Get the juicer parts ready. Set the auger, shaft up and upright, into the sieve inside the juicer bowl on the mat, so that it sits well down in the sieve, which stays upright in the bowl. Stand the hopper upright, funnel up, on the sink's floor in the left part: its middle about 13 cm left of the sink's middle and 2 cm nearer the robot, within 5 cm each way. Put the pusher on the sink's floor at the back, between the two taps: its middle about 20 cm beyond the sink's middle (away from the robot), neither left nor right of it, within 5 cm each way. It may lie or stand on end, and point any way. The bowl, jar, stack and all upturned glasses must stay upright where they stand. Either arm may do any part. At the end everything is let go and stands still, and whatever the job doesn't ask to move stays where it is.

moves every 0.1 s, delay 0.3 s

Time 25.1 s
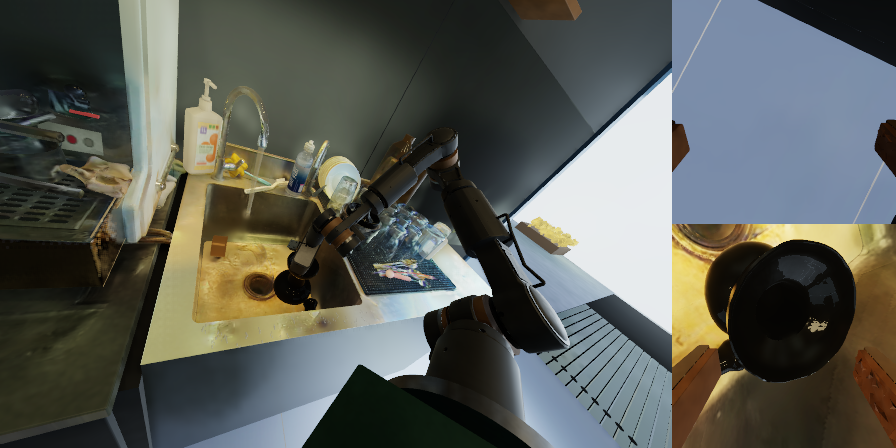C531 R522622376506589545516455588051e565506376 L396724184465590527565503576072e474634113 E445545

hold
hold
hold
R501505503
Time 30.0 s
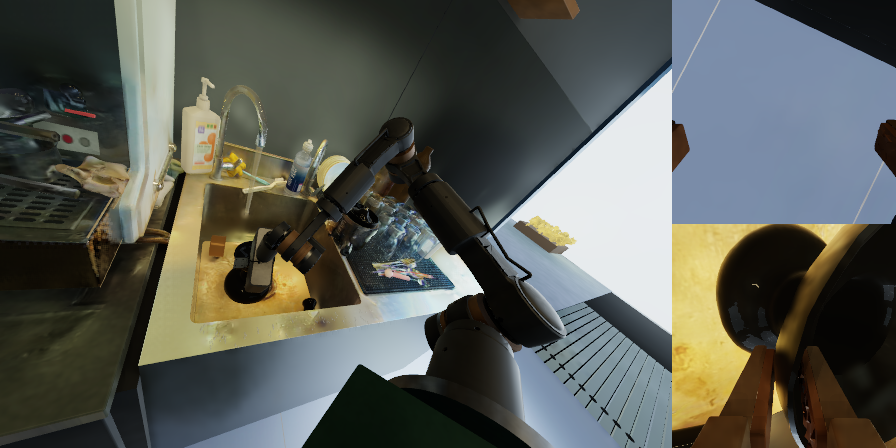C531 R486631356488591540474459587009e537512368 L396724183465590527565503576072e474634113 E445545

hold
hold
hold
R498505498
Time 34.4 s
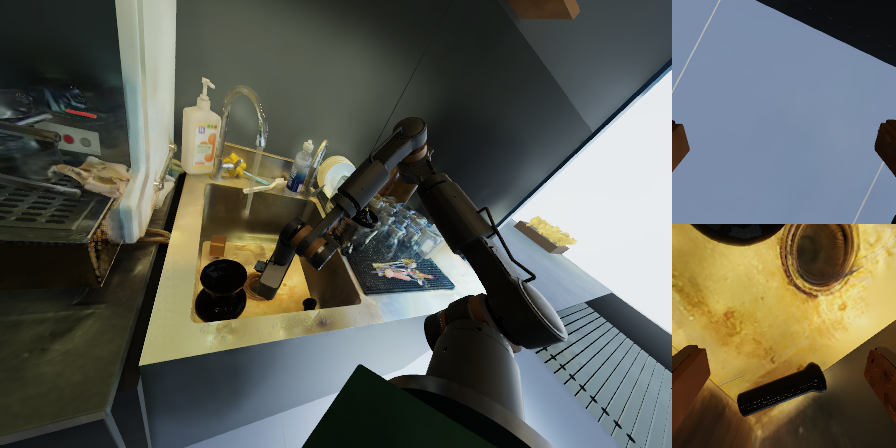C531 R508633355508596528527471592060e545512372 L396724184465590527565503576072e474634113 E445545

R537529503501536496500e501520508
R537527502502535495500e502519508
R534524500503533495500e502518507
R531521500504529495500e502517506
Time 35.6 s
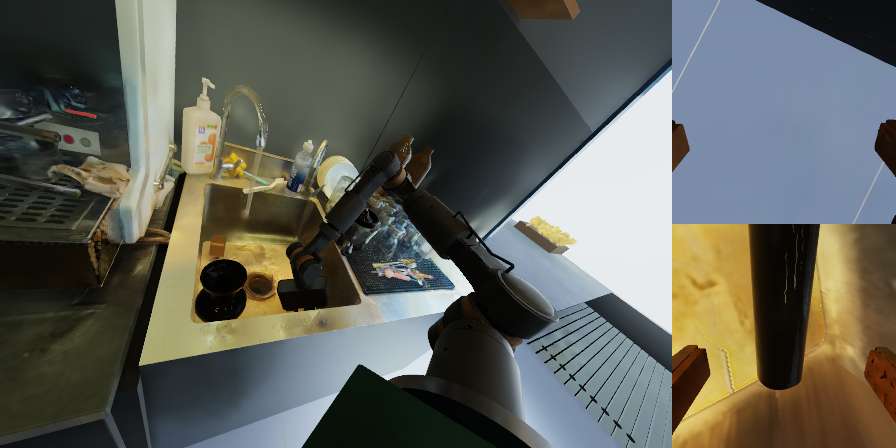C531 R542658357543590504590457509060e546530380 L396724184465590527565503576072e474634113 E445545

hold
R503505501501500499495
R505511502501500498495
R506513502500499497500
R505513501
R504511501500499498500
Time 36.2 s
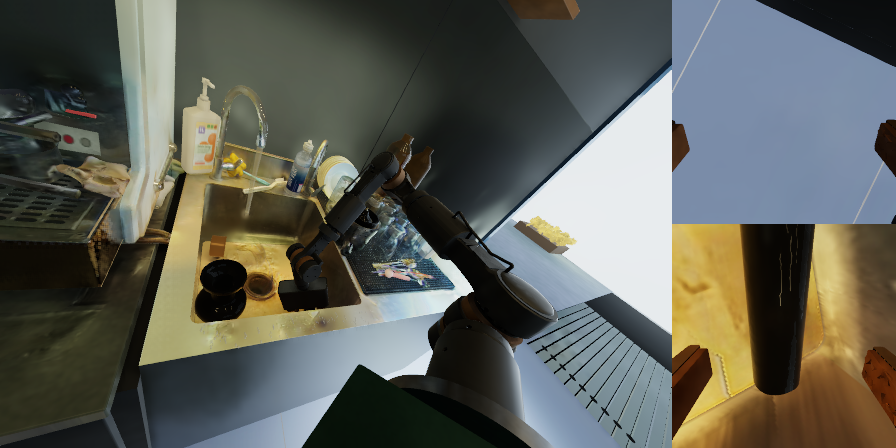C531 R543661357545589504589455509056e545532380 L396724184465590527565503576072e474634113 E445545

R505510501
R506511501
R507512501
R507512502501500499500
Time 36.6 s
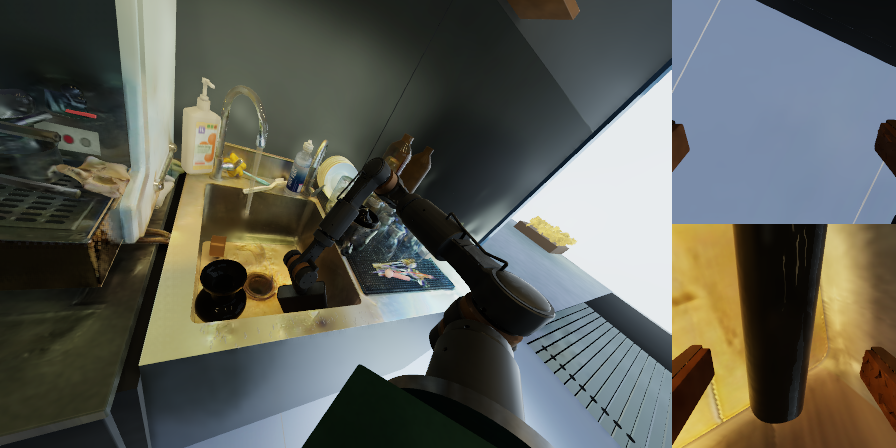C531 R545666358547588504588453510056e543536379 L396724183465590527565503576072e474634113 E445545

R505510501
R504508500
R505508501
R504506501
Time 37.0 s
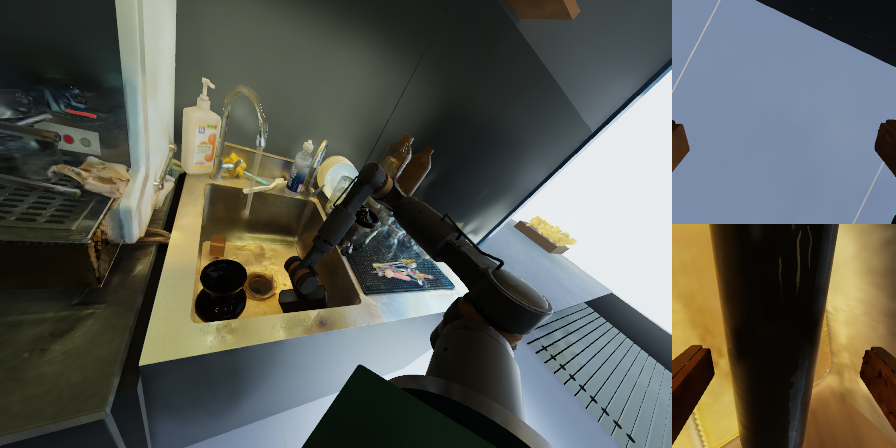C531 R548670358548588505587452510056e542539380 L396724184465590527565503576072e474634113 E445545

R503505500
R501502500
hold
R500500500500500499460
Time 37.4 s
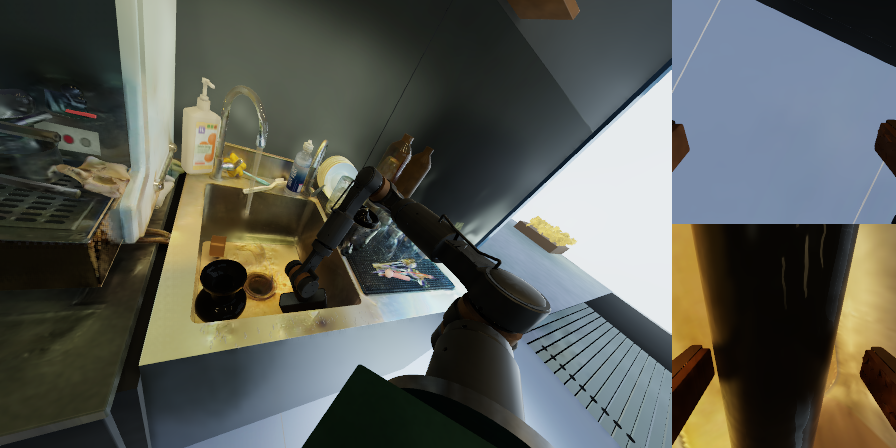C531 R549673358548588505587452510056e542542380 L396724184465590527565503576072e474634113 E445545

R500500500500500499460
R500501500500500500460
R500500500500500500462
R500500500500500500463
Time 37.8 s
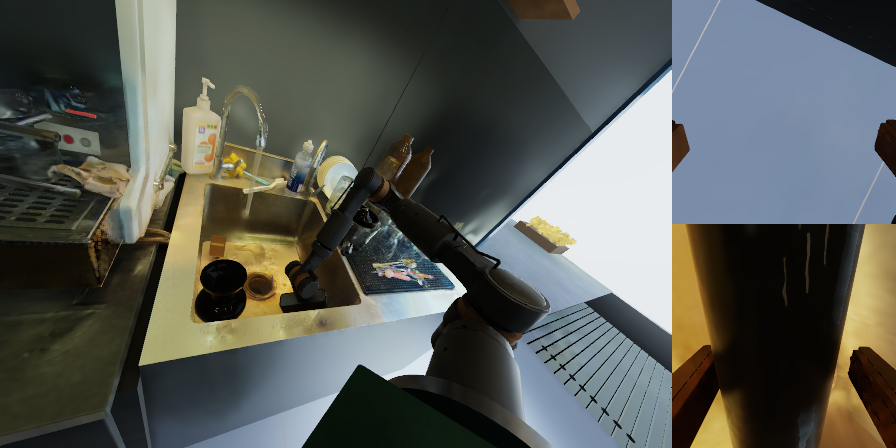C531 R550673359548587505587451509038e542542380 L396724183465590527565503576072e474634113 E445545

R500500500500500500464
hold
R499497501
R498494501
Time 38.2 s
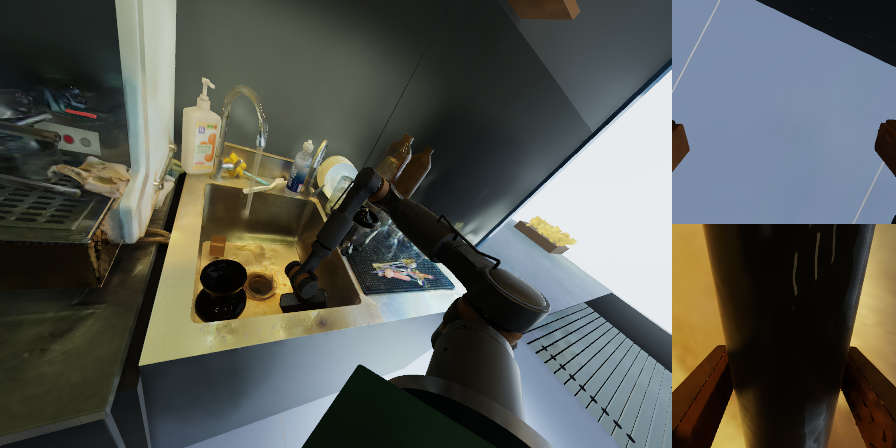C531 R550673359548587505587451509037e542542380 L396724183465590527565503576072e474634113 E445545

R493484503
R489475505
R483463507
R480455508
R478452509
R478452509
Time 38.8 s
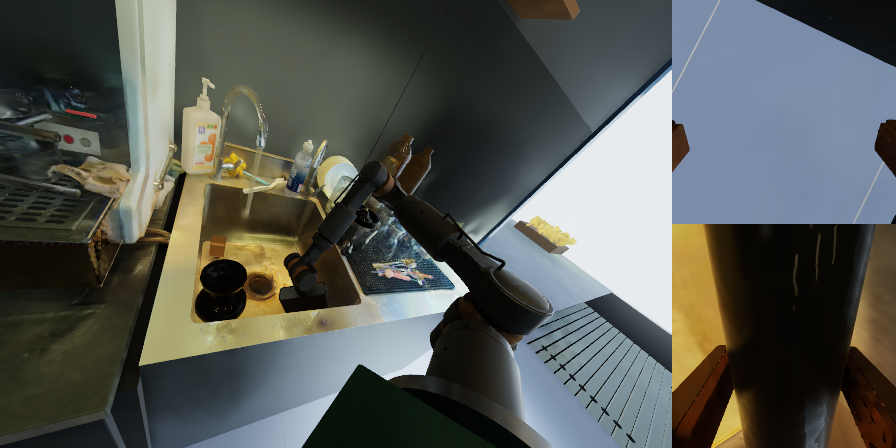C531 R547665360549587506587451510037e543536379 L396724183465590527565503576072e474634113 E445545

R487473506
R495494502
hold
hold
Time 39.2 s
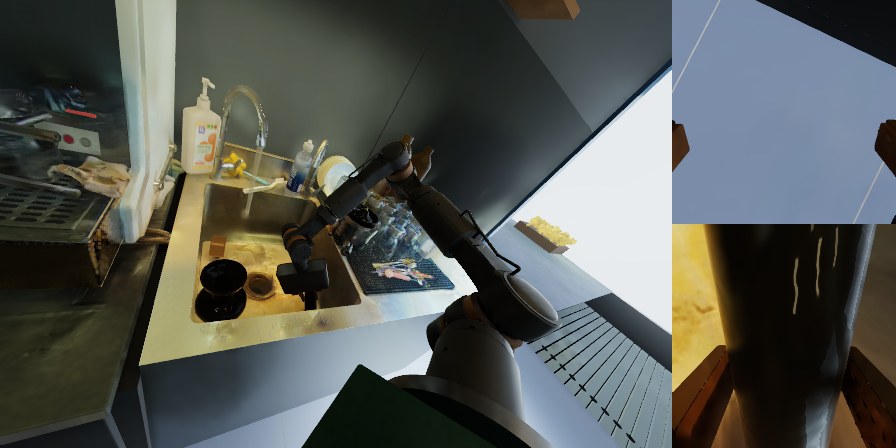C531 R538646364548587506587451510037e547523378 L396724184465590527565503576072e474634113 E445545

hold
R498501503500498501490e501500500
R492506510500495503490e500502501
R484512520500490505490e498505501
R477516530500485506490e497507501
R471518537500480507490e497509501
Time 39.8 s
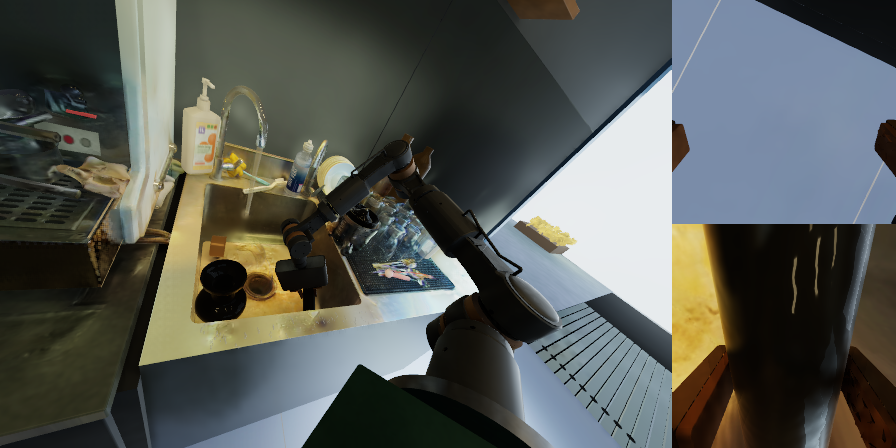C531 R535646366546589507588454513037e548523378 L396724184465590527565503576072e474634114 E445545

R466519543501476508490e496510501
R462519548502472507490e496511501
R461517551503468505490e496513502
R459515550504466504490e496513502
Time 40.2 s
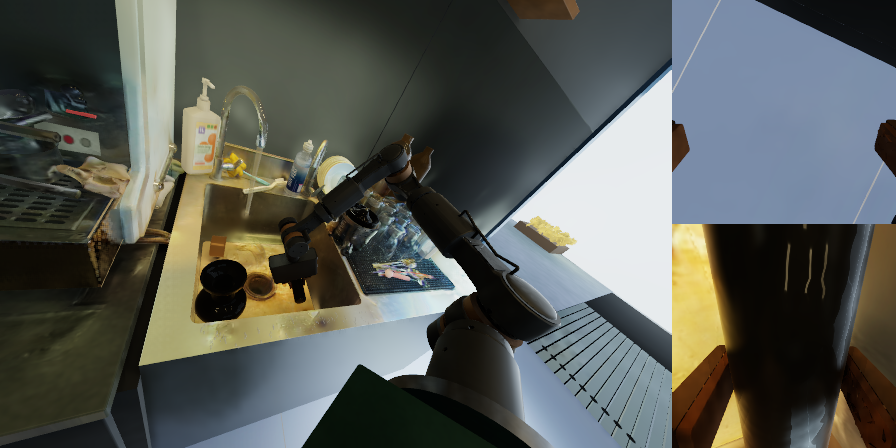C531 R525652379534593517586462535037e547525379 L396724184465590527565503576072e474634114 E445545

R460512548505464503490e496513501
R463510545506463500490e497513501
R465508542507462498490e496515501
R468507536508464497490e497514501
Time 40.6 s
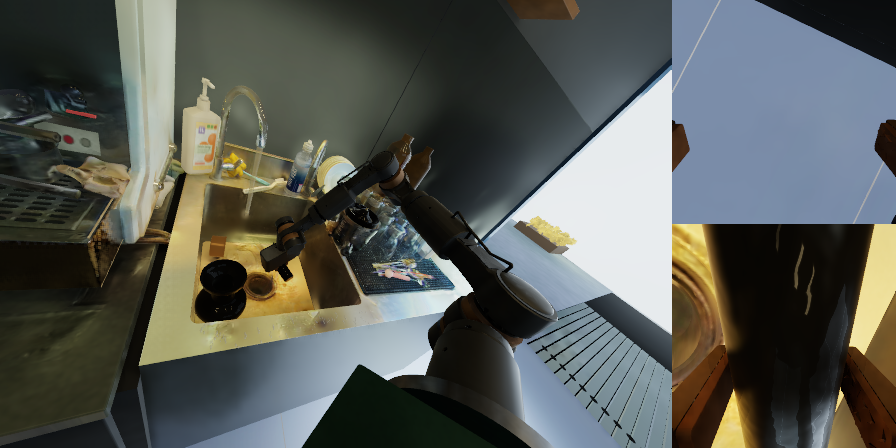C531 R507659401512593534561466572037e545531380 L396724184465590527565503576072e474634114 E445545

R473506531508466495490e497513501
R477505525507469494490e497512500
R481504519507473494490e497510500
R486504514506479494490e498509500
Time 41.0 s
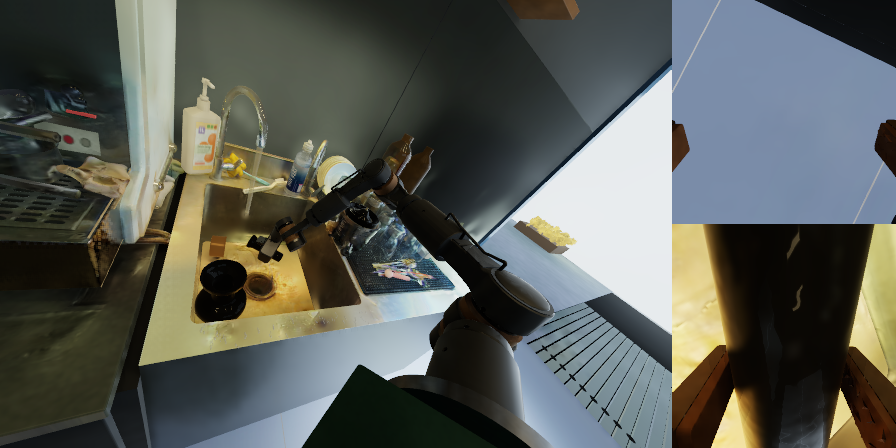C531 R491663418492589545511456589037e544536380 L396724184465590527565503576072e474634114 E445545

R490503510504484496490e499507500
R496502505502491498490e499503500
R499501502501497499490e499501500
hold
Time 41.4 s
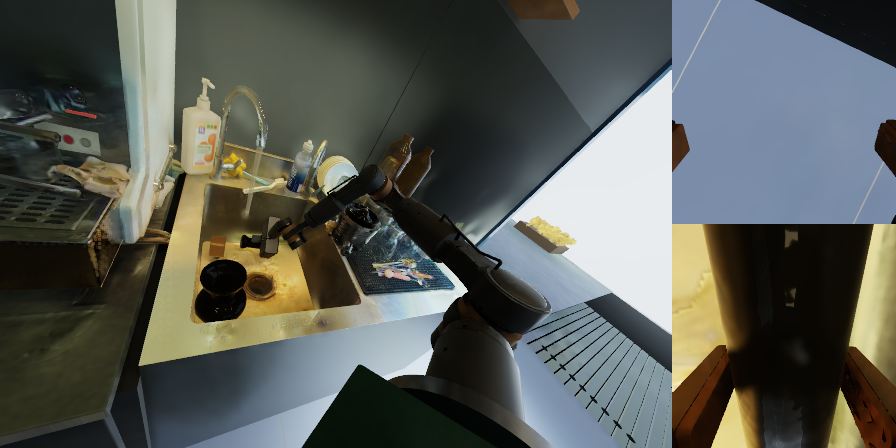C531 R483665426480586548471448581037e543540380 L396724184465590527565503576072e474634114 E445545

hold
hold
hold
R499505503
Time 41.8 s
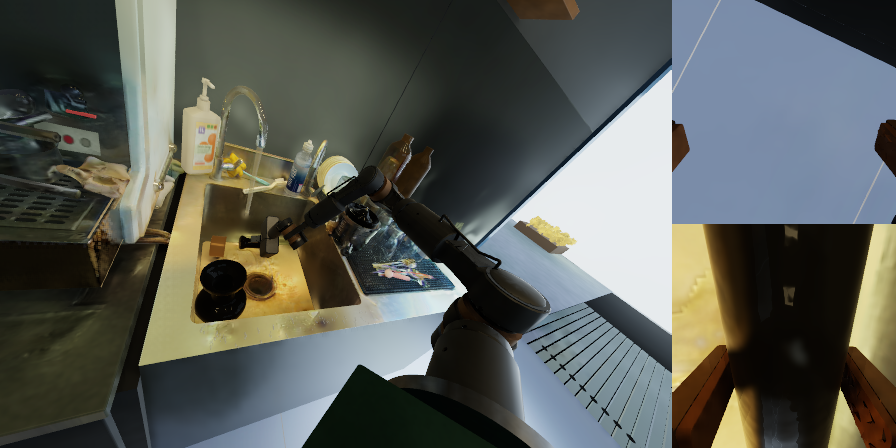C531 R483665427480585548469448580037e543541380 L396724184465590527565503576072e474634114 E445545

R497510506
R498509505
R499510504
R499513503
R499509501
R500505500
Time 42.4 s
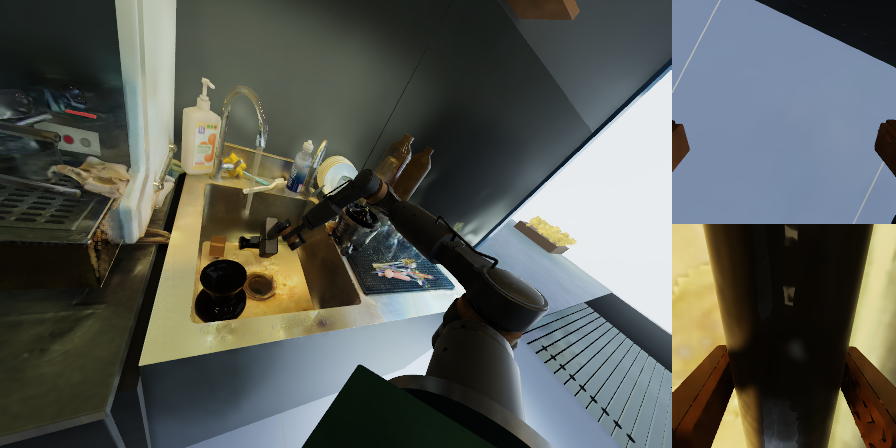C531 R483668429480585548469447579037e541544380 L396724184465590527565503576072e474634114 E445545

R500505500
R500504500
hold
R500500500500501500514
